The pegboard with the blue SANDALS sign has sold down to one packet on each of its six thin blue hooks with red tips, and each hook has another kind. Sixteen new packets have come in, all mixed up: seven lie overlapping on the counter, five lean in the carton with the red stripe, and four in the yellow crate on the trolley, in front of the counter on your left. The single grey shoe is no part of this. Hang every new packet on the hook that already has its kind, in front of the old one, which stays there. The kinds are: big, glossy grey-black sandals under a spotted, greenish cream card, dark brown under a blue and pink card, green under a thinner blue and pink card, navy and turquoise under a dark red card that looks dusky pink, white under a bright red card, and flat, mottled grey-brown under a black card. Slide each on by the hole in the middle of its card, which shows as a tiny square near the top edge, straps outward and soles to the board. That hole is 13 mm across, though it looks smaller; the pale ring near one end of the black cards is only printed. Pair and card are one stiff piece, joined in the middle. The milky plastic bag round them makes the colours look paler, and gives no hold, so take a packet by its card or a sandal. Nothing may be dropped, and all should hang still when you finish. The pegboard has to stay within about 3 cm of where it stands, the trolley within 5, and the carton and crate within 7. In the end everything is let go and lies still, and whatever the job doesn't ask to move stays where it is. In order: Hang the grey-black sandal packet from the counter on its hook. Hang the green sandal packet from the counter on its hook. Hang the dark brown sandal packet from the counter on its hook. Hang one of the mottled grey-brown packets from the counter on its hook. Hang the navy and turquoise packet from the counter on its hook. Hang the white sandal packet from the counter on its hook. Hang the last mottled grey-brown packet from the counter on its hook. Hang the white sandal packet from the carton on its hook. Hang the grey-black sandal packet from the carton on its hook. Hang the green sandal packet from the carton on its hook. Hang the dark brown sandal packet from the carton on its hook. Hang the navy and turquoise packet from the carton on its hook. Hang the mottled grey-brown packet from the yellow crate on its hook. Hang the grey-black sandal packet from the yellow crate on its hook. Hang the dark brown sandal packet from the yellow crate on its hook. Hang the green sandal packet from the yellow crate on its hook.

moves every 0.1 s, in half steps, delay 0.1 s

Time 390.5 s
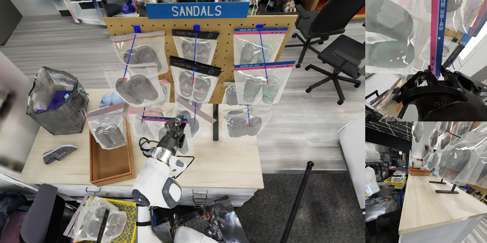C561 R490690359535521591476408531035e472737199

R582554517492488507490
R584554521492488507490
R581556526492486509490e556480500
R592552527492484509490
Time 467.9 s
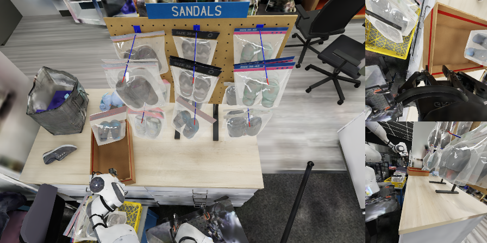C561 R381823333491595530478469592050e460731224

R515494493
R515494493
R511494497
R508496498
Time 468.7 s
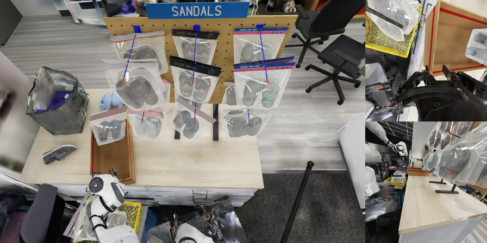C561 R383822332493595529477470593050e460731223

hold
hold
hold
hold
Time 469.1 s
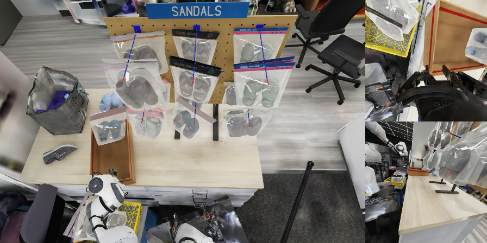C561 R383822332494595530478469592050e460731222

R495498512501500502506
R492494523503500503506
R484486551510500505509
R475476576517500507500
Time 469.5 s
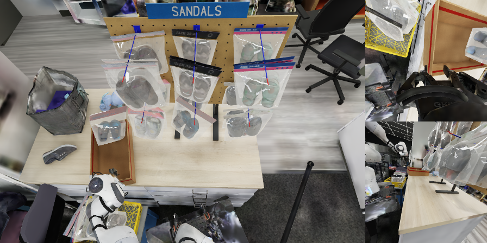C561 R383821334493595531479468592057e459732223

R473480571514500506500
R469478578516498506504
R465478586518498505500
R460472598522498504500
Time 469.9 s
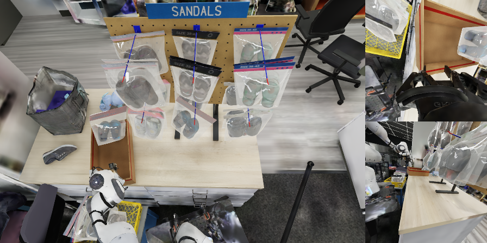C561 R381818342491593537481462591063e457732225

R467480577518496503500
R468478581518496503505
R465476586520496504505
R460472598523496506500
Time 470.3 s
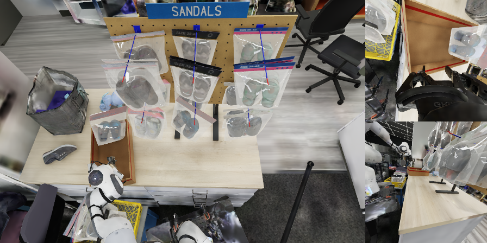C561 R378815353490589544484455588068e452735229

R465478579518494503500
R464478582518494503505
R461474587520494504505
R457470599523496506500
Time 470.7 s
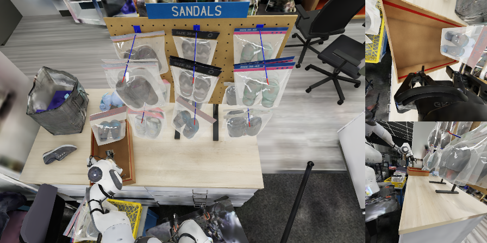C561 R375812363489585551485447584073e447737233

R463476580518496505500
R465478586518496505500
R464478590519496507500
R462476601522496510500
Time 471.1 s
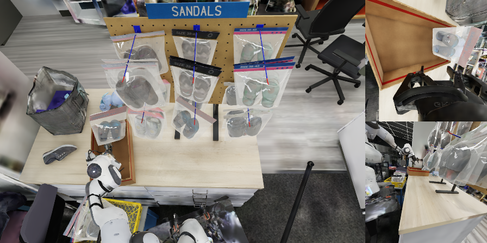C561 R373808374488580559486440579075e443741238

R467480612524496510500
R472484617524496510500e455552566
R475488618524496510500
R479490619526496509500
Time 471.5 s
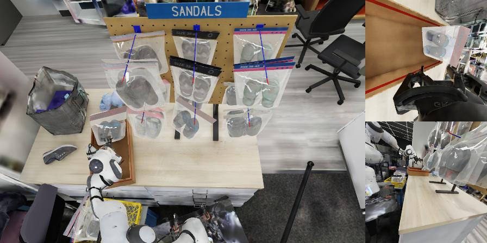C561 R371806388486574566488432573075e438746245

R482494620526496509500
R486496619526496509500
R485494590519496509500
R485490590519496509500
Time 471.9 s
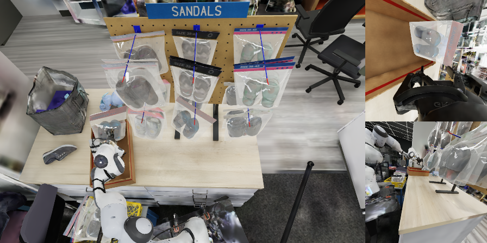C561 R371807403485566574491425565075e433752253

R484486593520494511500
R484484605522494510500
R487486588519496509500e491544567
R490486593519496509500
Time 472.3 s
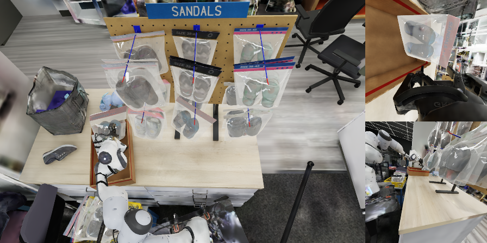C561 R371808414484560578492420559075e431758261

R487484596522496510500
R486484600524496511500
R489484587520496511500
R489484581519496509500
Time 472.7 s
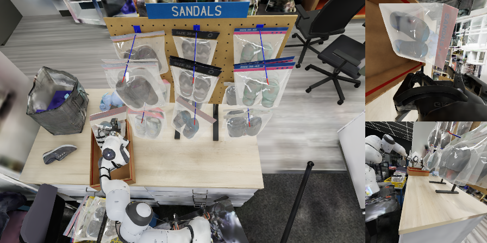C561 R372809425483553583494415553075e430764270

R486480571517496509500
R484476563516496512500
R486474557514496512500
R488474550512496513500
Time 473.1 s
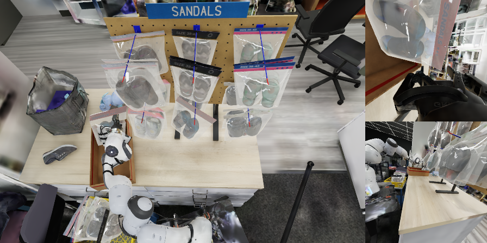C561 R372810433483548586494412548075e430771277

R490474543512498513500
R491472538510498514500e508528535
R490472536510498512500
R492472536512498511500
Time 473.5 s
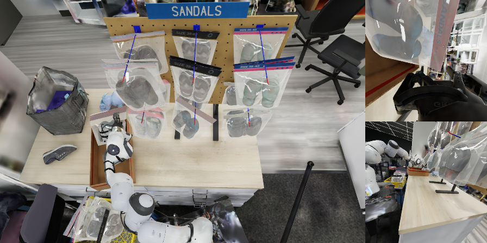C561 R372811438482546587495411546075e431774281

R494470537512498507500
R498468534511498507500
R498468528511498507500
R498466521509498508500
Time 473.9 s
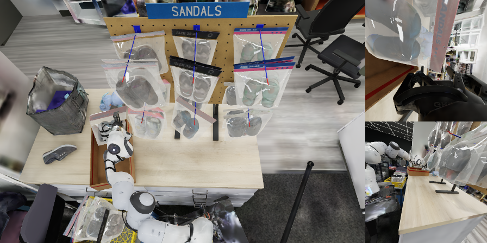C561 R371811440481544588496410544075e431777283

R498466520509498508500
R499466517509498508500
R499466517509498508500
R500472515506498507500
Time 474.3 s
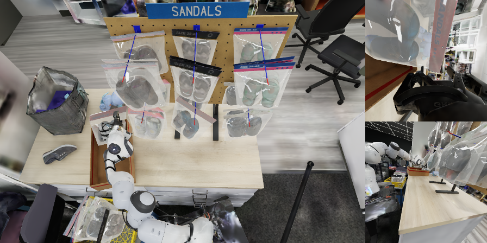C561 R371810441480542588497410543075e431778284

R501482510
R499492504
hold
R497504497
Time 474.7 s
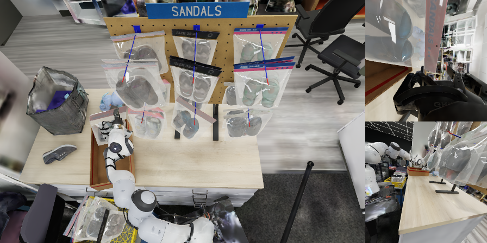C561 R372806443479540589499409540075e432778285

R497504497
R499504496
hold
hold
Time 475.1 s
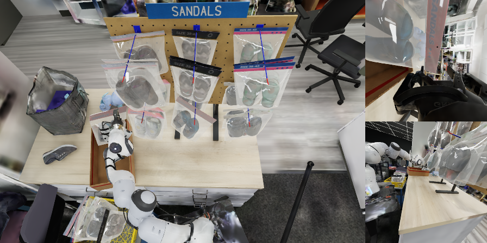C561 R371807443478540589499409540075e432778286

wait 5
R502504506
R502508512
R500518529
R497528545499498502500
R493534554
